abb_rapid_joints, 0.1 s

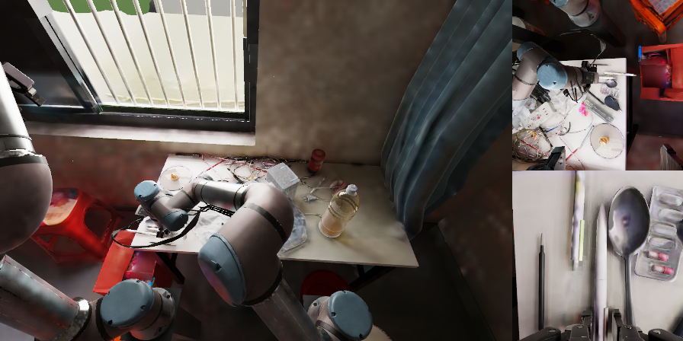R joints 143 -50 86 -126 -90 149, 305 328 13, 0 -1 -100, 100 -9 0, 22. L joints 120 -78 41 -46 -108 32, 383 580 568, 5 -34 -94, 1 94 -34, 88. Camera -103 -30 938, 64 0 -77, 4 -100 3
T_ROB_R: MoveAbsJ [143.3,-50.2,86.1,-126.2,-90.1,149.1], vmax, fine, tool0;
T_ROB_R: g_MoveTo 21.6;
T_ROB_L: MoveAbsJ [119.8,-77.8,41.2,-45.5,-108.2,31.6], vmax, fine, tool0;
T_ROB_L: g_MoveTo 87.6;

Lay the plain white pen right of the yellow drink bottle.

T_ROB_R: MoveAbsJ [143.2,-50.7,86.5,-126.6,-89.9,149.0], vmax, fine, tool0;
T_ROB_R: g_MoveTo 0.2;
